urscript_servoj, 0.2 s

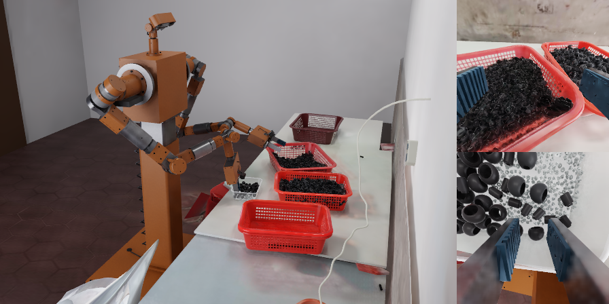R joints 129 -113 -139 -62 13 93 44, 333 121 34, 16 12 -98, 20 -98 -9, 25. L joints -66 -90 102 -129 20 38 -17, 470 393 178, 93 1 -36, 1 -100 2, 88. Camera 954 -1673 916, -33 88 -34, 94 35 0
servoj([2.2588, -1.9771, -2.4201, -1.0793, 0.2266, 1.6149, 0.7616]) # right
rq_move(182) # right
servoj([-1.1519, -1.5649, 1.7823, -2.2549, 0.3554, 0.6581, -0.3012]) # left
rq_move(0) # left

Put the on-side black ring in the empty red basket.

servoj([2.2554, -1.9712, -2.4198, -1.0762, 0.2324, 1.6044, 0.7554]) # right
rq_move(186) # right
